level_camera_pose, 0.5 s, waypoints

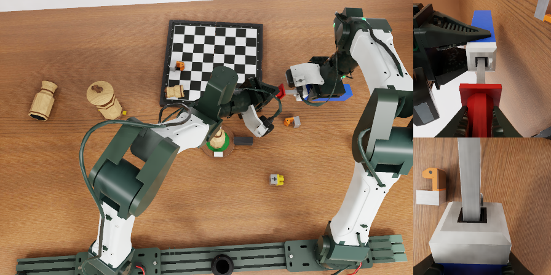R 257 817 408, -27 96 -4, -16 0 99, 34. L 154 778 388, 86 33 38, -34 94 -3, 20. Camera 895, -1 94 33, 100 1 0
R564704352473596496484500599034 L538695347586533538466594497020

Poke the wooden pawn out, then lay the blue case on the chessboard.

R564704352472596496484500599000 L544697348586533538466594494000
